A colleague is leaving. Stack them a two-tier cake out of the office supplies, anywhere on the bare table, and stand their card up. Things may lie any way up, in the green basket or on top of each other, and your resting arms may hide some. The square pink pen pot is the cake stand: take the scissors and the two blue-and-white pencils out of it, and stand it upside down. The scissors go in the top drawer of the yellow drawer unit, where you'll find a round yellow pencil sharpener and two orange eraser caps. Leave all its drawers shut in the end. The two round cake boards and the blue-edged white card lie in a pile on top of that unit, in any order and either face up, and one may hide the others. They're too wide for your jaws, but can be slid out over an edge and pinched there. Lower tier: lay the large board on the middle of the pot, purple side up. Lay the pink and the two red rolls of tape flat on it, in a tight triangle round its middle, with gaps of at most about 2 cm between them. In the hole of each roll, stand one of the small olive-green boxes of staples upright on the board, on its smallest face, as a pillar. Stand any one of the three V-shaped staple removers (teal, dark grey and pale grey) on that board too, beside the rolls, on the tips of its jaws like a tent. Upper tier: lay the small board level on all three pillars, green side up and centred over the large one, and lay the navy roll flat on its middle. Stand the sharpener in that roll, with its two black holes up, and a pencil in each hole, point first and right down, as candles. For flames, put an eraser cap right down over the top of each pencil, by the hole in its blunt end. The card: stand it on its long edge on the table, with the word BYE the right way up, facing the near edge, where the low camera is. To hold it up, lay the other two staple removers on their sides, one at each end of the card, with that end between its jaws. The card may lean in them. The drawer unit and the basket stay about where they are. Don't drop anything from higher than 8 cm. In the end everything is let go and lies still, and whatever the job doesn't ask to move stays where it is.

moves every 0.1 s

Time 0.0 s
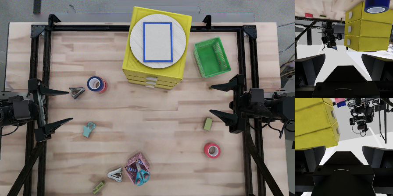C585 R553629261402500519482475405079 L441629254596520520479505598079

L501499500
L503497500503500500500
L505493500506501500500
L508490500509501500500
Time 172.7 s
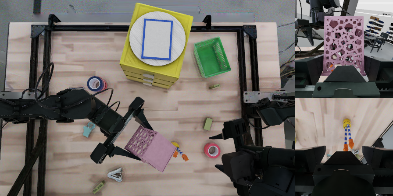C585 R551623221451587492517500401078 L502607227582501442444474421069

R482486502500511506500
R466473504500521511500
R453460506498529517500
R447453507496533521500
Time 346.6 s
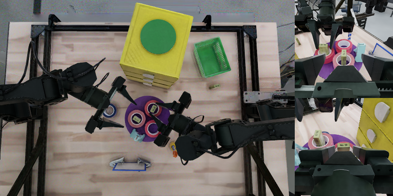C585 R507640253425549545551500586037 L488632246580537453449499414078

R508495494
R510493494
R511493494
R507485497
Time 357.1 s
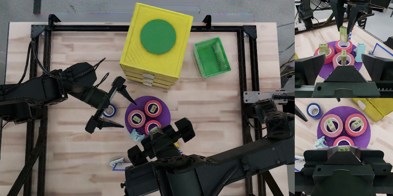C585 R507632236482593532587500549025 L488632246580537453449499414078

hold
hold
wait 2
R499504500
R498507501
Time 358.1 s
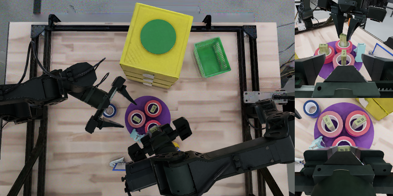C585 R507639236482593532587500549025 L488632246580537453449499414078

R500510500
R500507500
R499503500500501500514
R500500500500501500513
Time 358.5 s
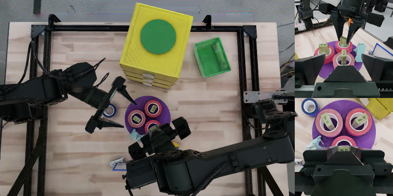C585 R507641236482593532587500549031 L488632246580537453449499414078

R499499500500500500511
hold
hold
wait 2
R502494497
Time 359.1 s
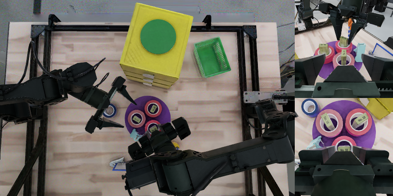C585 R507641236482593532587500549037 L488632246580537453449499414078

R503487496
R504484495500500500540
R503485495500500500540
R501492497500500500529
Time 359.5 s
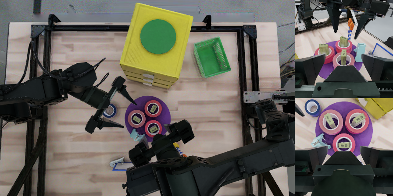C585 R508635234482593532587499549073 L488632246580537453449499414078

R500497499500500500510
hold
hold
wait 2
L498500502502499500500
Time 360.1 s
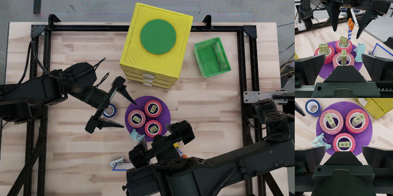C585 R508635234482593532587499549078 L488632246580537453450500414078

L491497506506498501500
L483495511511497501500
L478494513515496502500
L477496511514497503500
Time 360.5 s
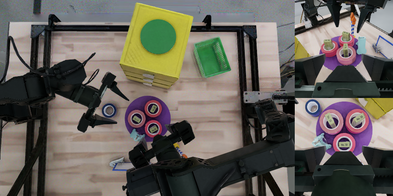C585 R508635234482593532587499549078 L481630250581545462453512413078

L483497507510498502500
L492499503504499501500
hold
hold
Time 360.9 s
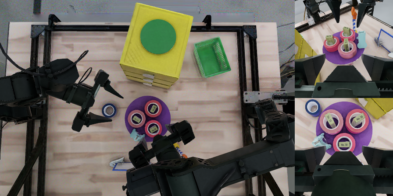C585 R508635234482593532587499549078 L478630251580549466454517413078

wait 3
L488541504502499513500
L452612509505499537500
L457593507505500531500
L454570502503501526500
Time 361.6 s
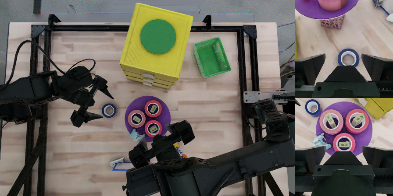C585 R508635234482593532587499549078 L464658253559575469450504413078

L477530500501501512500
L487516500500501506500
hold
hold
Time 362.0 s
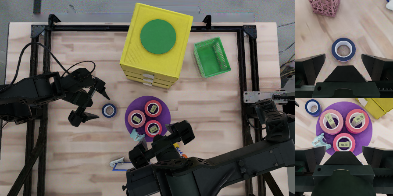C585 R508635234482593532587499549078 L458665253552580469449500414078

hold
hold
R502496509497503502500
R503493517493506504500
R506488526489509506500
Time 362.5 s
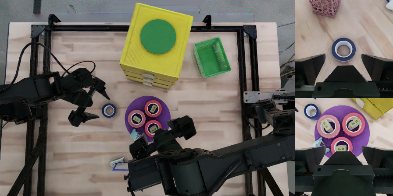C585 R509633239481594528590505544078 L458665253552580469449500414078

R508486530488510507500
R506490521492507506500
R507490521492507506500
R510487525489509508500
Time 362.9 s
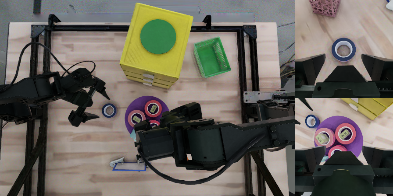C585 R512628248476595518593518532078 L458665253552580469449500414078

R508489522491507507500
R510490520492507508500
R513488524491508509500
R511490521492507507500
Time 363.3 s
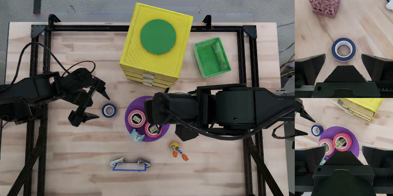C585 R516624258466594509593532518078 L458665253552580469449500414078

R512489519493507508500
R516488522492508511500
R513490519493506509500
R511493521495506508500
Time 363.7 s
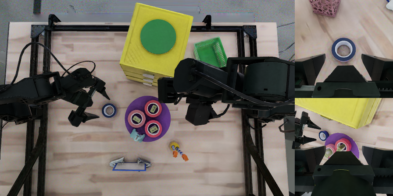C585 R521620266456590503590544505078 L458665253552580469449500414078

R512493527495507510500
R512494528495508510500
R508497528497507507500
R505500532499507506500
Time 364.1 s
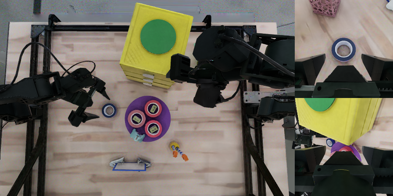C585 R524618277447585504584553492078 L458665253552580469449500414078

R505501538500507506500
R504501526500505504500
R503502524501504503500
R503503526501505503500
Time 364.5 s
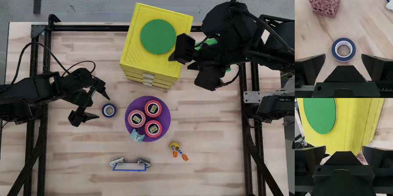C585 R525619289442581508580558486078 L458665253552580469449500414078

R503503528501505502500
R502503523501504501500
R502502517501503501500
R502501514
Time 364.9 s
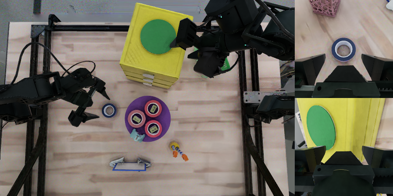C585 R526621297442580512578560483078 L458665253552580469449499414078

R501502511501501501500
R501501509501501501500
R501501507
R502501506500501500500
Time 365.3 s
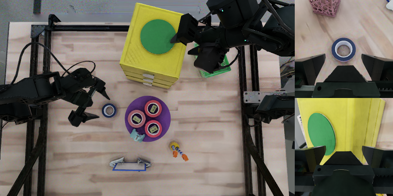C585 R527621301441580514578561482078 L458665253552580469449499414078

R501501505500501501500
R501500505
R500500505500501500500
R501500505
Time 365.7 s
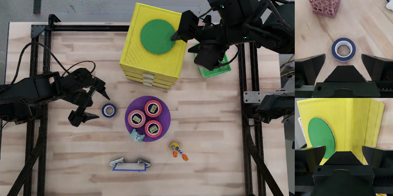C585 R527622303441579514577561481078 L458665253552580469449499414078

R500500503
hold
hold
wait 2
R498504501
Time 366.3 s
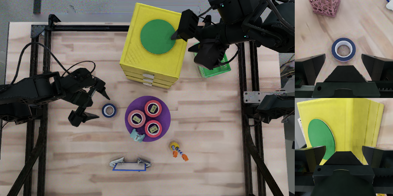C585 R527622303441579515577561481078 L458665253552580469449499414078

R496509502
R497510501
R498508500
R499506500
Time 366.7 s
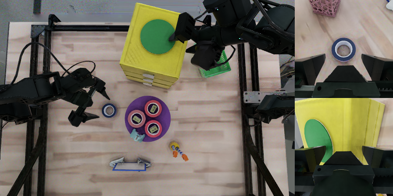C585 R526625303441579515577561481078 L458665253552580469449500414078

R500506500
R501505500
R501504500
R505504498
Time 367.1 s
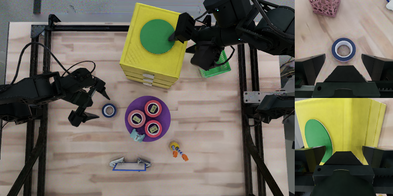C585 R526625304440578515576562482079 L458665253552580469449500414078

R509504497
R512505496
R513503496
R513504496
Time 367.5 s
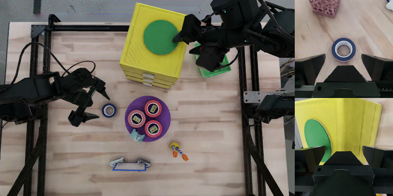C585 R530625303439578515576563482080 L458665253552580469449500414078

R513504496
R512504497
R512504496
R512504496
